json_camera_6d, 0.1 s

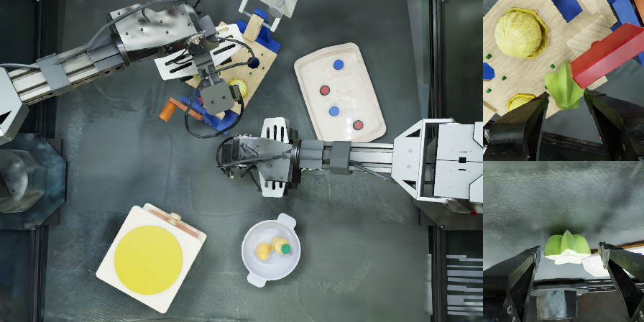R 119 0 831, 50 7 86, 4 -100 6, 62. L -72 -187 764, 1 4 100, -92 39 0, 36. Camera 856, 0 -6 -100
{"right": {"position": [0.119, 0.000, 0.831], "rotation": [-0.862, -0.009, 0.506, 0.045, -0.997, 0.058], "gripper": 0.062}, "left": {"position": [-0.072, -0.187, 0.764], "rotation": [0.389, 0.920, -0.043, -0.921, 0.389, -0.003], "gripper": 0.036}}

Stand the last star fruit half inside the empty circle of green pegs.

{"right": {"position": [0.119, 0.001, 0.831], "rotation": [-0.862, -0.006, 0.506, 0.041, -0.997, 0.058], "gripper": 0.063}, "left": {"position": [-0.071, -0.188, 0.751], "rotation": [0.387, 0.921, -0.043, -0.922, 0.387, -0.005], "gripper": 0.036}}
